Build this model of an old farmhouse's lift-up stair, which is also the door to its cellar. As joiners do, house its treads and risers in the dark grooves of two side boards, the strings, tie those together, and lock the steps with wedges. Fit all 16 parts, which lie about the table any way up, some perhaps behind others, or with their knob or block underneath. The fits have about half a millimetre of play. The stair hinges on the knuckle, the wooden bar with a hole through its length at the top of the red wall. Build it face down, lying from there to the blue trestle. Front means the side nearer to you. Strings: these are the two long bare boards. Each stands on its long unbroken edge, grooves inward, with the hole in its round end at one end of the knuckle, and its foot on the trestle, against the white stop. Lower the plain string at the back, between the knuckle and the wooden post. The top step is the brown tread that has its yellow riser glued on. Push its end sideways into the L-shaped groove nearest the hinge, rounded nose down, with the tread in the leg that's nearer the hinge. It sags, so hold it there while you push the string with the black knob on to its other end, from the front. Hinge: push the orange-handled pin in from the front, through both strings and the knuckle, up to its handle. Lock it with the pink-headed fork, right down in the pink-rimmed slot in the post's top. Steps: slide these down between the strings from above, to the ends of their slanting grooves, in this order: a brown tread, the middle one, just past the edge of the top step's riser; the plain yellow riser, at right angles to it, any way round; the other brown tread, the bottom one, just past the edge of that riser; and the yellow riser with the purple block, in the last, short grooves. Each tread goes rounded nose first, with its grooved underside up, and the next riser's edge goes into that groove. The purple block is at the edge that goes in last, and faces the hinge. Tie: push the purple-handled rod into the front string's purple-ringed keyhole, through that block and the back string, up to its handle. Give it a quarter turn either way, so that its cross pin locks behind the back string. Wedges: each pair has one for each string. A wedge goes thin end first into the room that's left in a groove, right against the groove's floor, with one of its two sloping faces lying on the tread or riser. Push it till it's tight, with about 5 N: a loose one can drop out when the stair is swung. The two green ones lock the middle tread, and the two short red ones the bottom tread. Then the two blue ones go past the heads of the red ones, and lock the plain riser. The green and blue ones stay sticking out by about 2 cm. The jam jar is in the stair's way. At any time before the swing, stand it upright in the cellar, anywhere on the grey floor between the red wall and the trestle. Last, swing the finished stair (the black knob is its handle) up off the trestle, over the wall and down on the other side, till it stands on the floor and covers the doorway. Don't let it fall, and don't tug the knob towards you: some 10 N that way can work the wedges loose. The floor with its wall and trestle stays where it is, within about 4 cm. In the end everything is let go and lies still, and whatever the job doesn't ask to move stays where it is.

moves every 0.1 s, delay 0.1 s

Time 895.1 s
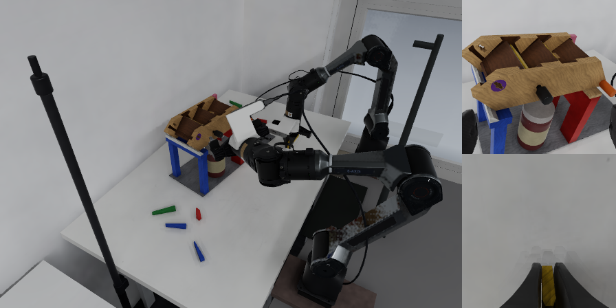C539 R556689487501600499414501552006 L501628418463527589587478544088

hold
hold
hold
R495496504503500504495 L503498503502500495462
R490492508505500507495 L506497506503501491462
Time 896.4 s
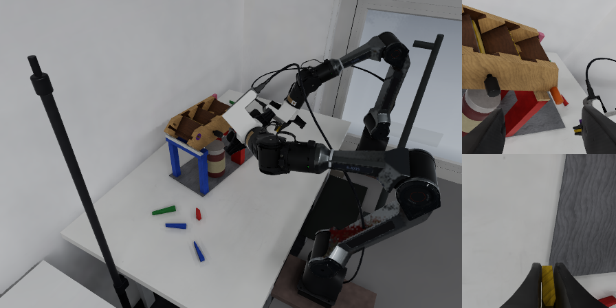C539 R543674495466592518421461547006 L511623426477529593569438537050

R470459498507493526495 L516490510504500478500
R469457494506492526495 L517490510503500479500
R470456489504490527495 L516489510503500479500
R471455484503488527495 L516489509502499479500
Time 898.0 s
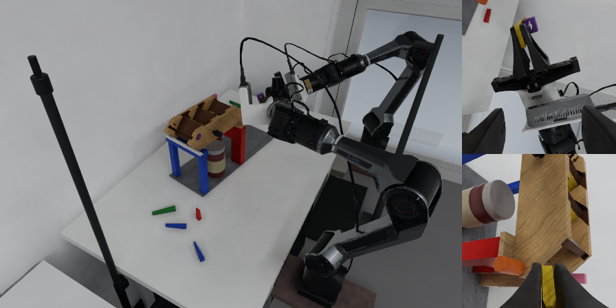C539 R525635470408534482462411526006 L536610437508535593481408535050

R507469457491481515495 L501494505501497497500
R510468459490482515495 L496494503501496500500
R514465457489481515495 L492495502501496502500
R512469463490483513495 L490495502501495502500
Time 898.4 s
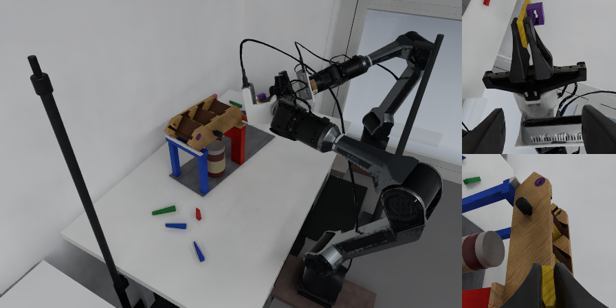C539 R527630460409523466467409526006 L539610438511535593477410536050

R516467461489481514495 L490494502502495503500
R519467461488481514495 L490494502502496503500
R518470464489482512495 L490494501502496503500
R519470467489483511495 L491495501502496503500
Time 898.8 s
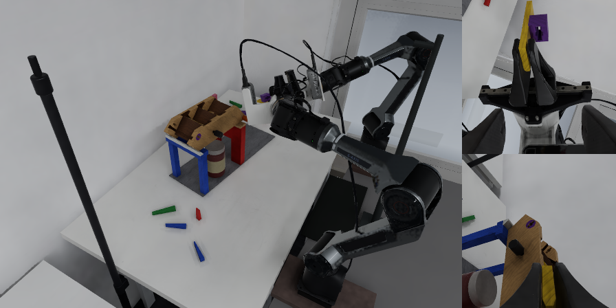C539 R530625452412514455472408527006 L538610438511535593477410536050

R519471470489484510495 L491495501502496503500
R519473472489485510495 L490495501502496503500
R518475474490486509495 L490495501502496503500
R513478480491489507495 L491495501502496503500
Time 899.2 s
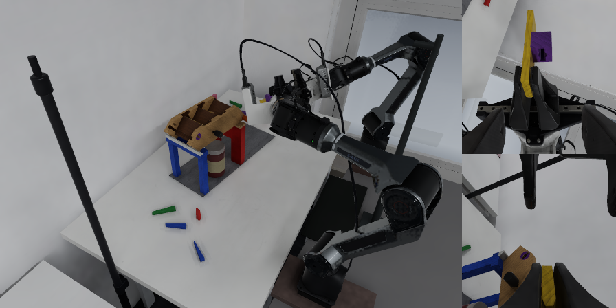C539 R534621446417507445474407528006 L538610438511535593477410536050

R512479482491490507495 L491495501502496503500
R512480483491490506495 L490495501502496502500
R513479483491490507495 L490495501502496502500
R514479484491490506495 L490495501502496503500
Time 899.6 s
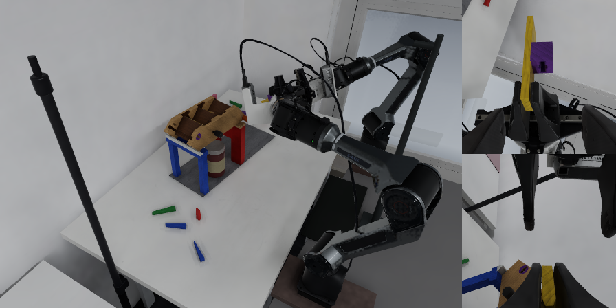C539 R536619444419504441475407528006 L538610438511535593477410536050

R514480484491490506495 L491495501501496503500
R514480484491490506495 L491495501501496503500
R511482485491491506495 L490495501502496502500
R509483488492492505495 L491495501502496502500
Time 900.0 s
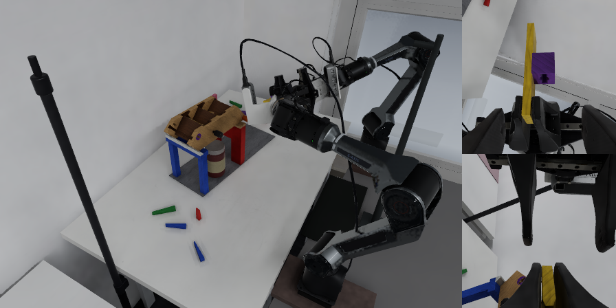C539 R538618441422501437476407529006 L538610438511535593477410536050

R508484489492493504495 L490495501502496502500
R507485491492494504495 L490495501501496503500
R507485491492494504495 L490495501501496503500
R506485491492494504495 L490495501502496502500
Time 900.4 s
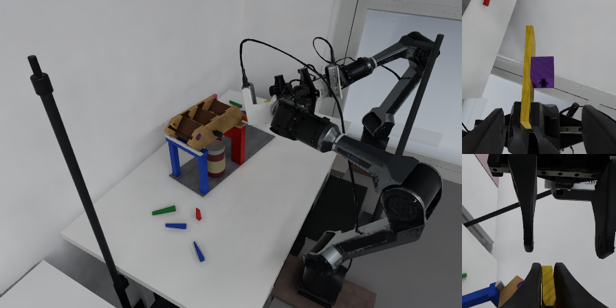C539 R539617441423500436476407529006 L538610438511535593477410536050

R506484491492494504495 L491495501501496502500
R506484491492495504495 L491496501501496502500
R506484492492495504495 L490496501501496502500
R506484492493495504495 L491496501501496503500
R505484493492495504495 L491496501501496503500
R505485493492495504495 L491495501502496502500
R505485493492495504495 L491495501502496502500
R505485492492495504495 L491495501502496503500
R505485492492495504495 L491495501501496503500
R505485492492495504495 L491495501501496502500
R505485493492495504495 L491495501502496502500
R505485493492495503495 L491495501502496502500
R505485493492495503495 L491495501502496503500
R505484492492495504495 L491495501502496503500
R505485492492495504495 L491495501502496503500
R505485492492495504495 L491495501502496503500
R505485493492495504495 L491495501502496503500
R505485493492495503495 L492496501501496502500
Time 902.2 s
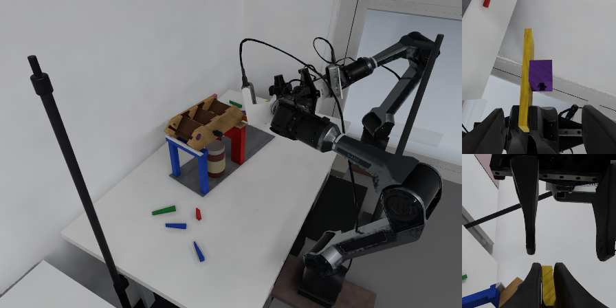C539 R539617441423500436477407528006 L538610438510535593477410536050

R505485493492495503495 L494496501501497502500
R505485492492495504495 L497497500
R505484492492495504495 L498498500
R505484492492495504495 L499498500
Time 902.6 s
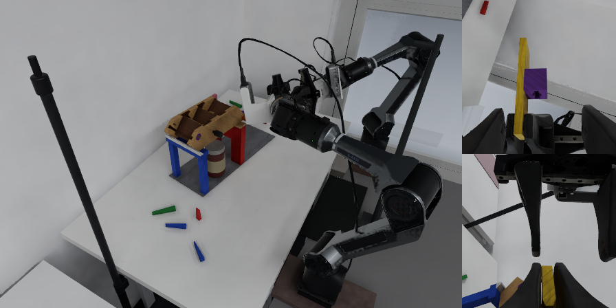C539 R539617441423500436476407528006 L536609438507534594477409535050

R505485493492495503495 L499498500
R505484493492495504495 L499498500
R505485493492495504495 L499498500
R505485492492495504495 L499498500
R505484492492495504495
R505484492492495504495
R505484493492495504495
R505484493492495504495
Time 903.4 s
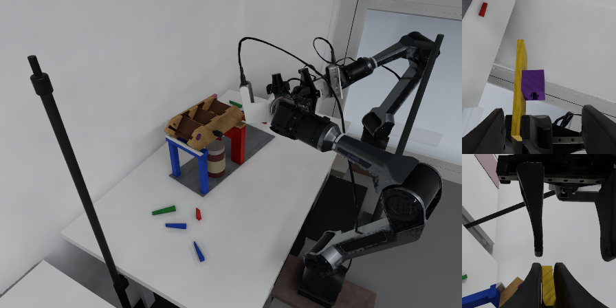C539 R539617441423500436476407528006 L536609439506534594478409534050

R505484493492495504495
R505484492492495504495
R505484492492495504495
R505484492492495504495
R505485493492495504495
R505485493492495504495
R505484493492495504495
R505484492492495504495
R505484492492495504495
R505485492492495504495
R505484493492495504495
R505484493492495504495
R505484493492495503495
R505484492492495504495
R505484492492495504495
R505484492493495504495
R505484493492495504495
R505484493492495504495
R505484492492495504495
R505484492492495504495
R505484492493495504495
R505484493492495504495
R505484493492495504495
R505484493492495504495
R505484492492495504495
R505484492492495504495
R505484492493495504495
R505484493492495504495
R505484493492495504495
R505484493492495504495
R505484492492495504495
R505484492492495504495
R505484492492495504495
R505484493492495504495
R505484493492495504495
R505486493493495503495
R504488494494496503495
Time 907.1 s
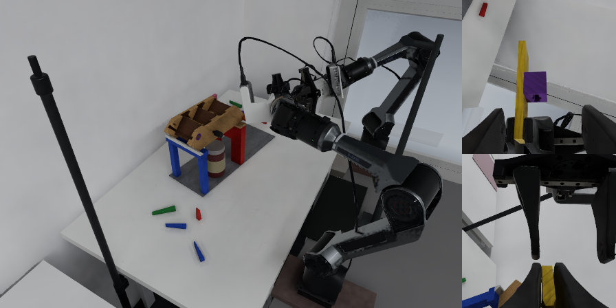C539 R539617440423499436477407530006 L536609439506534594478409534050

R504488494494496503495
R504488494494496503495 L500504506501501499500
R504488494494496503495 L501507512502502498500
R504488494494496503495 L500511517503502498500
R504488494494496503495 L499516519502502497500
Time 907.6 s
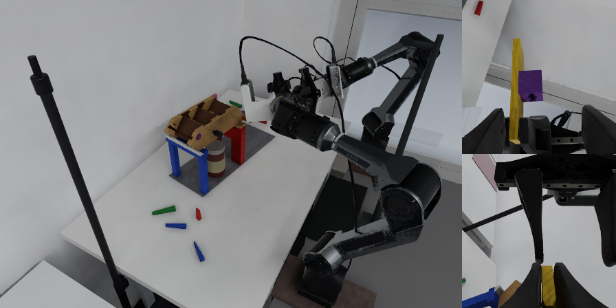C539 R539616440424498435477408530006 L537608441507531595478408532050

R503490494495496503495 L499519519502502497500
R502493496497497502495 L500517516501503498500
R501497497 L501515514501503498500
R499499499 L502512511
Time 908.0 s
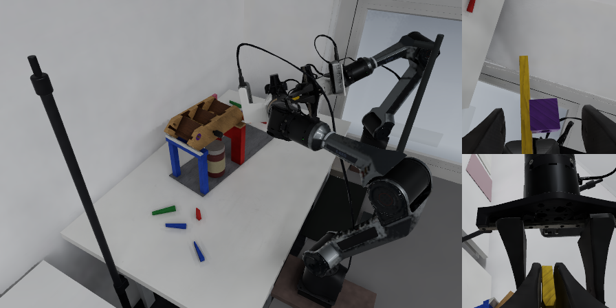C539 R540614439425494434478408533006 L536612446509528595477407530050

L503511510
L503510507
L504509507
L505509508
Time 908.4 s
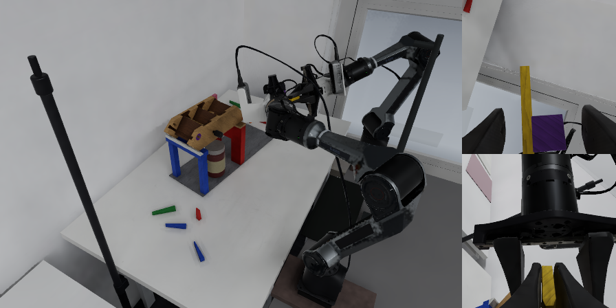C539 R541614439426493433478408533006 L536613449509528596477407529050

L505508507
L504506504
L504505502
L505504500
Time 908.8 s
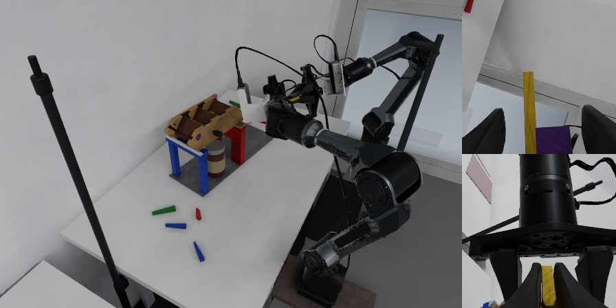C539 R540614439426493433478408534006 L536614451509528596476407529050

L505503500
L505504500
L505503500
L505504500
L505504500
L505504500
L505504500
L505504500
L504503499
L503503499
L503503499
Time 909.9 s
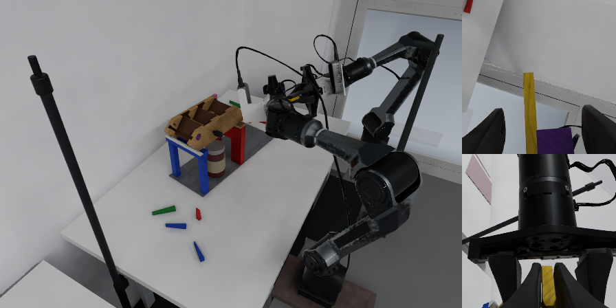C539 R540614439426493433478408534006 L536615451509528596477407529050

L503503499
L503503499
L503503499
L502502499
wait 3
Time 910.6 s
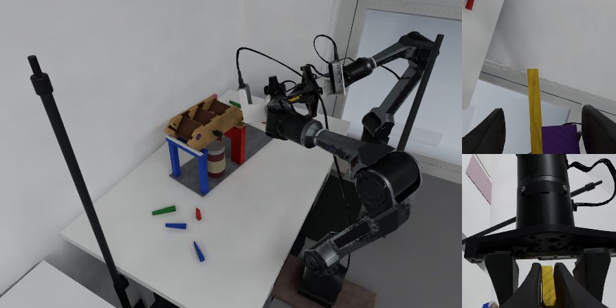C539 R540614439426493433478408534006 L537615451511528595477408530050

hold
L499499499499499500500
L500498497498498500500
L500497496498498501500
L500494496498497502500
L501490496499497503500
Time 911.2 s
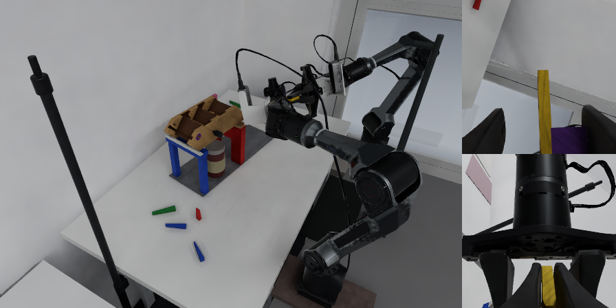C539 R540614438426493433478408534006 L537617450510532594475409533050

L501488496499497503500
L500487496500497503500
L499487496500497503500
L498488497501497502460
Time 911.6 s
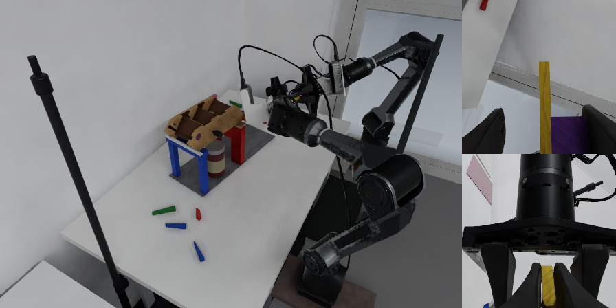C539 R540614438426493433478408533006 L538616449510534593476410536050

L498489498501497502460
R500498501 L499492499501498502465
R499497503 L500495499500499502475
R499498503 L499496499501499502475
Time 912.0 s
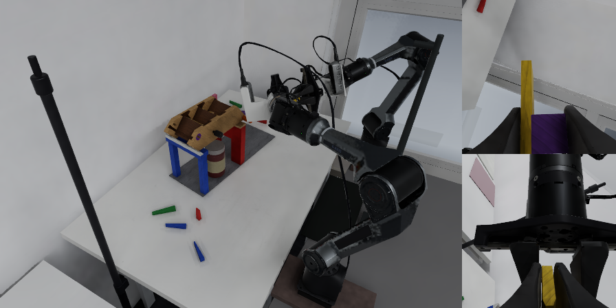C539 R541614437427494432476409534006 L537614449508534594475410535026

R499498503 L499496499501499502475
R499498503 L499496499
R499498503 L499496499
R499498503 L499496499
R499498503 L499496499
R499498503 L499496499
R499498503 L499496499
R499499503 L499497499
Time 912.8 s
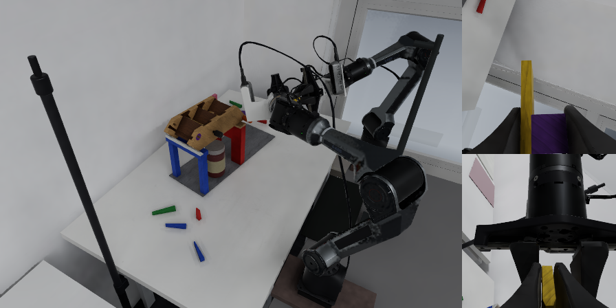C539 R541614437427493432477409533006 L537614449508534594476409535026

R499499503 L499497499
R499499503 L499498499
R499499503 L499498499
R499499503 L499498499
R499499503 L499498499
R499500503 L499498499
R499500503 L499498499
R499500502 L499498500
R499500503
R499500503500501499514
R498500503500501499513
R499500503499501499510
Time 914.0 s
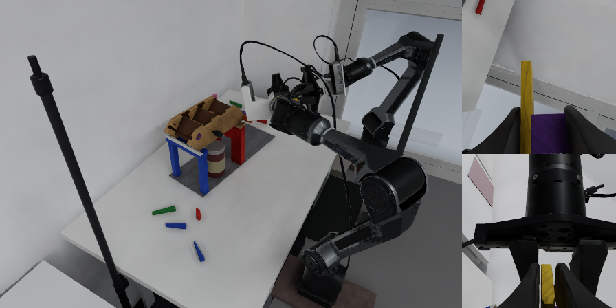C539 R540614438427493432478408533013 L538613449507534594477409534026

R501501498
R502502497
R502502496
R506503499
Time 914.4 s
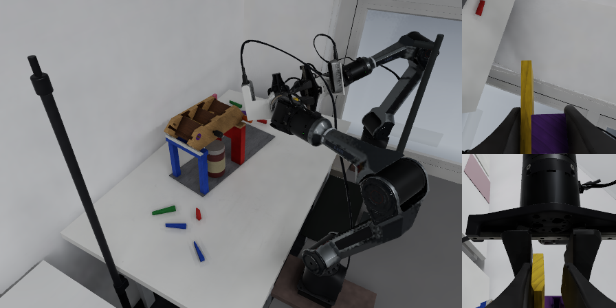C539 R540613439426493434479408534019 L538613448507534594477409534026

R510504503
R513504505
R515505506
R517505505
R517506504500497499500 L500502500
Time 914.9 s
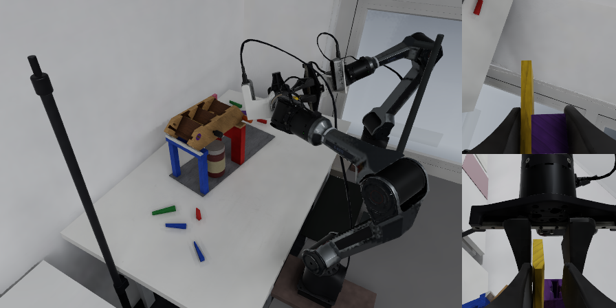C539 R543613443424492435480408534019 L538612449507533594477409534026

R516506503500497499500 L500502500
R512506500500497498500 L499502500
R510507499500497497500 L499503500
R509509499500497497500 L499503500
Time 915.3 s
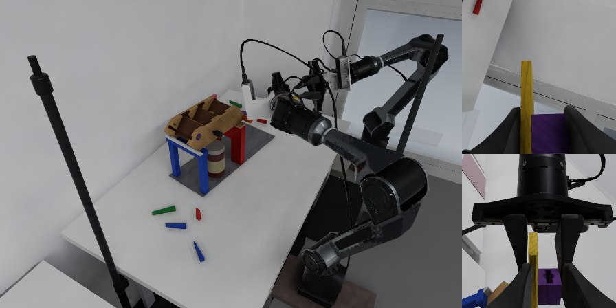C539 R546612446425491435481408534019 L538612449507533594477409533026

R509511500500497497500 L499503500
R509511500500497497500 L500503500
R509511501500497496500 L499503500
R507511499500497496500 L499502500
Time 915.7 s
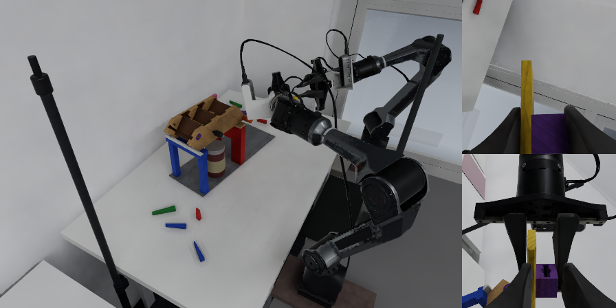C539 R548612447425491435482408534019 L538612449507533594477409534026

R504511497499497496500 L500502500
R502511496499498496500 L500502500
R501511496499498496500 L499502500
R501511496500498496500
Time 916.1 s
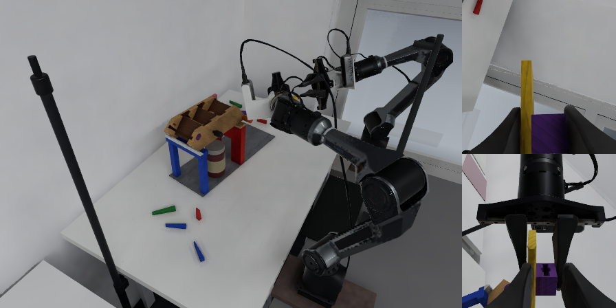C539 R550612448426491434482408534019 L537613449507533594477409534026

R501511496500498496500 L500502500
R501510496499498496500
R500510496499498496500
R500511496499498496500
R501510496499498496500
R500510496499498496500
R500511496499498496500
R500511496499498496500
R500511496500498496500
R500511497500499496500
R500511497499499496500
R500511497499498496500
R500511497500498495500
R500510496500498496500
R500511496499498496500
R500510496499499496500
R500510496499499496500
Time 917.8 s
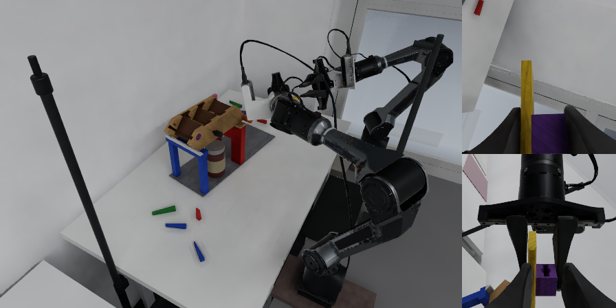C539 R550612448426491434482408534019 L537613449507533594477409534026

R500510496499499496500
R499510497499499496500
R499511497500499496500
R499511497499499496500
R499511496499499496500
R499511496499499496500
R499511497499499495500
R499511497499499495500
R499511497500499495500
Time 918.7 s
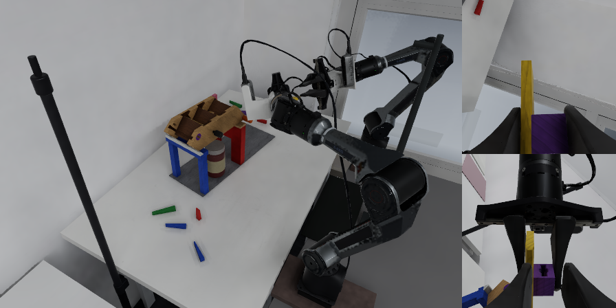C539 R550612448425490434482408534019 L537613449507533594477409534026

R499511496500498495500
R499511496500498495500
R499511496500498496500
R499510496499499496500
R499509497499499496500
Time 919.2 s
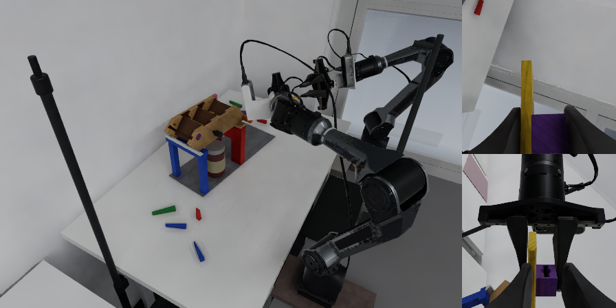C539 R550612448426491434481408534019 L537613449507533594477409534026

R499510497499499496500
R499510497499499496500
R499510496500499496500
R499510497500499496500
R499510497499499496500
R499510497499499496500
R499510496500499496500
R499510496500499496500
R499510497499499496500
R499510497499499496500
R499510497500499496500
R499510496500499496500
R499510496499499496500
R499510497499499496500
R499510497500499496500
R499510497499499496500
R499510497499499496500
R499510496500499496500
R499510496500499496500
R499510497499499496500
R499510497499499496500
R499510497500499496500
R499510496500499496500
R499510497499499496500
R499510497499499496500
R499510497500499496500
R499510496500499496500
R499510496499499496500
R499510497499499496500
R499510497500499496500
R499510497500499496500
R499510496499499496500
R499510496499499496500
R499510497500499496500
R492507506498504496540 L488499502499499505490
R485504514497508496540 L476498505498499509490
R479502522495512496540 L463497507497498513490
R475500528494515496536 L457494506497498516490
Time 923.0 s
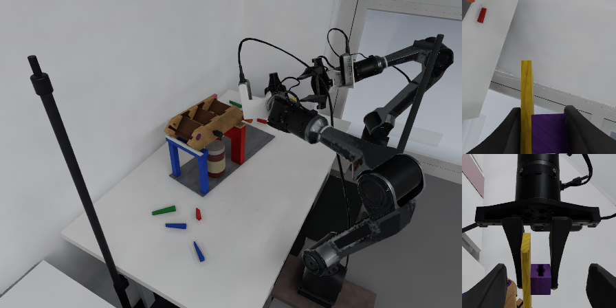C539 R548611450423490437483408536059 L534614450504535593481408536026

R478501525495513496523 L464494504497499514490
R479504525495513495508 L463495502497500514490
R479506526495513494500 L461495500497500514490
R478507528495514494500 L457495499496499515490
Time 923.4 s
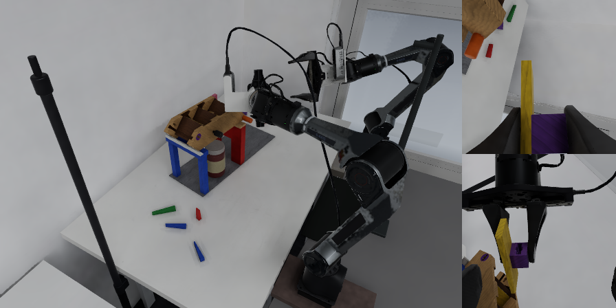C539 R542608460413487453489411544088 L519615452497540591496409540026

R478507530495514494500 L455495497496499516490
R480508530494514493500 L455495495496499516490
R481509529494513493500 L455495493495499515490
R483510529494513493500 L456495491495499515490
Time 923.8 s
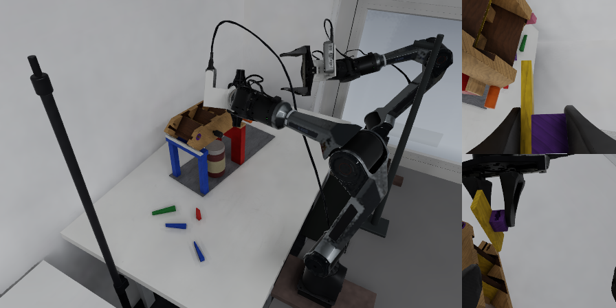C539 R537608469406488468494414550088 L506617452491545589507411545026

R484511529494512493500 L456495489495499515490
R485511528495512493500 L457495487495499515490
R487512527494511493500 L457496485495499514490
R488512525495511493500 L459495484495500514490
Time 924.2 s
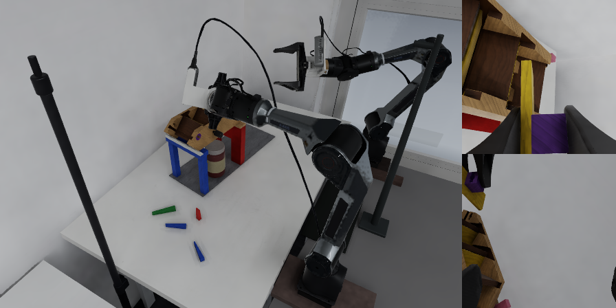C539 R533609480402492484498418558088 L491620450484549585519417552026

R490512522495509493500 L462494484495500513490
R492510514497506494500 L473492486497500511490
R493509511497504495500 L478491487498500510490
R494509508498503496500 L482490488498500509490
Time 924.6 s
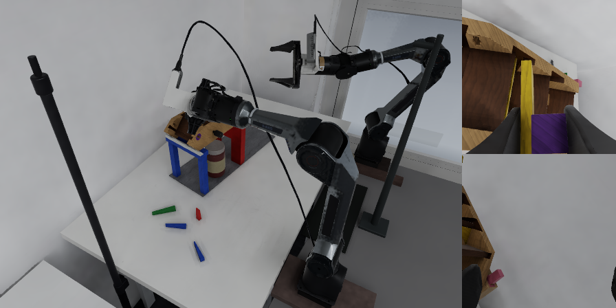C539 R531611489400498498501423564088 L479624446479554582527423557026

R494509507498503496500 L484489489499500508490
R494508504499502497500 L486488489499499507490
R494507502500501497500 L489487491500499507490
R495506501 L491486491500500507490
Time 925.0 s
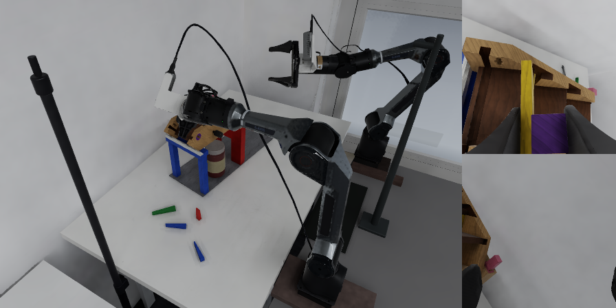C539 R531613493400501504502426567088 L474626444477555580530426560026

R495505500501499498500 L492485492500500507490
R495505499501499498500 L492484492500500506490
R495505498501499498500 L492485492500499506490
R495505498 L494484492501499506490
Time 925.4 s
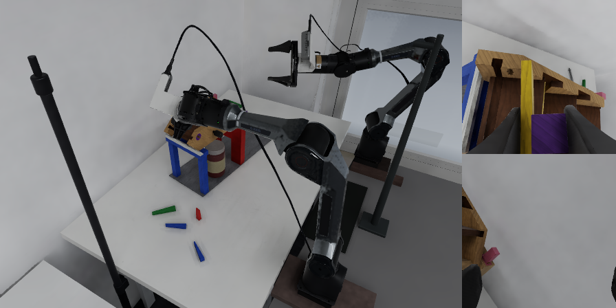C539 R531614495400503507502427568088 L471627443476556579533428561026

R495503497 L497484493501499505490
R495502495502498500500 L499482494502499505490
R495502493502497500500 L500482495502499504490
R495502492503497500500 L500482495502499504490
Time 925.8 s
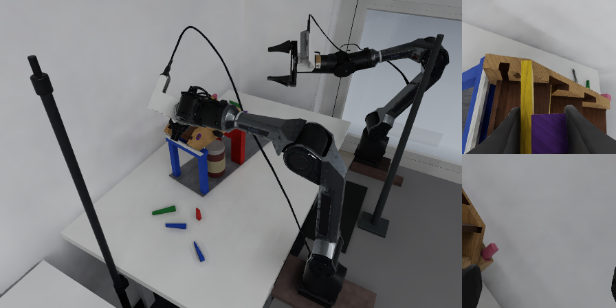C539 R531614497400504509503428570088 L470628442476557579534429562026

R495503492503497500500 L500482495502499504490
R495502491503496500500 L500482495502499504490
R496502491503496500500 L500482495502499504490
R496502490503496500500 L501483496502499504490
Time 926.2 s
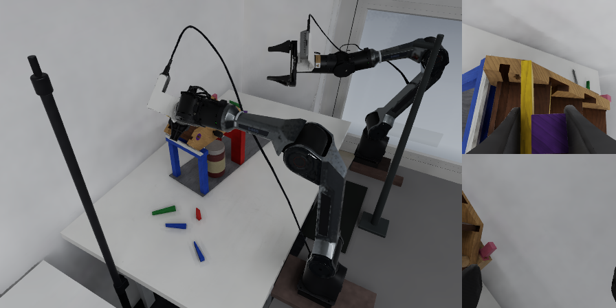C539 R531614497401504509504429570088 L469627442475556579534429562026

R496502490504496500500 L502486497502500503490
R495502490504496499500 L502490498
R495502490504496499500 L501494499
R496502490504496500500 L501494500
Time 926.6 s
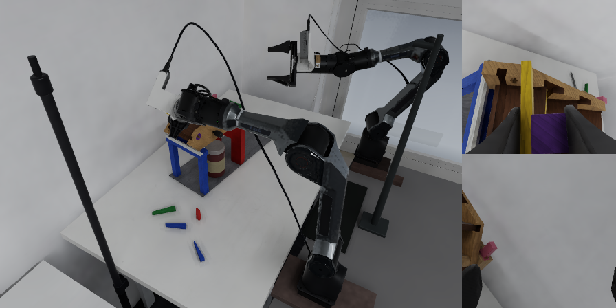C539 R531614497401505510503429570088 L469625441474556579535429561026

R496502490504496500500 L502494500
R496502490504496500500 L502494500
R496502490503496500500 L502495500
R496502490503496500500 L502495500
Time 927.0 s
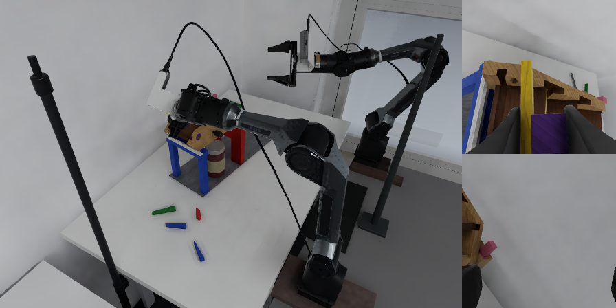C539 R531614497401505510503428569088 L469625441474555579535429561026

R496502490503496500500 L502494500
R496502490503496500500 L502495500
R496502490503496500500 L502495500
R496501491503496501500 L502495500
R497500493503497501500 L502495500
R498499495502498501500 L502495500
R499499497 L501495500
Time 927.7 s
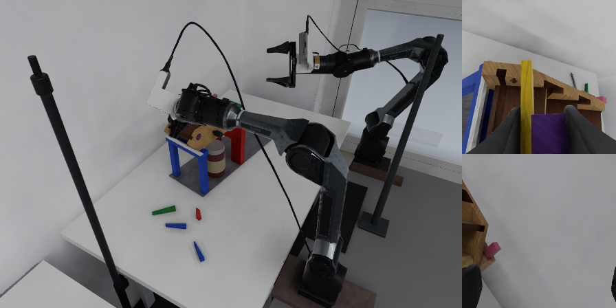C539 R530615496400505508501426568088 L469625441474555579536429561026

R499499497 L501497500
R499499498
R500499498
R500499498
R500499498
R500499498
R499499498
R499499498
R500499498
R500499498
R500499498
R500499498
R500499498
R500499498
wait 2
R499505511496504497500 L489509498498501504490
R499511523491509493500 L478518496496503508490
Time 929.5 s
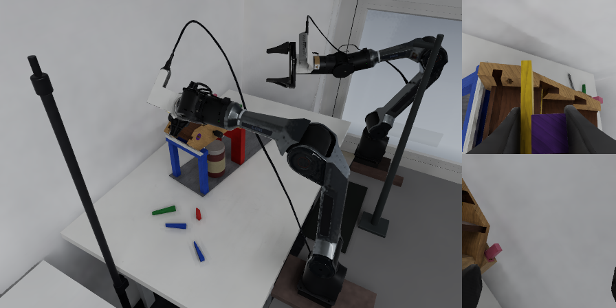C539 R530615495400505507501426568088 L469624441473554580537430561026

R500518530487512490500 L477525499495505509490
R502523534484514487500 L479529504495505508490
R503526529482513486500 L489524507497504505490
R504526524481511486500 L497518508499502503490
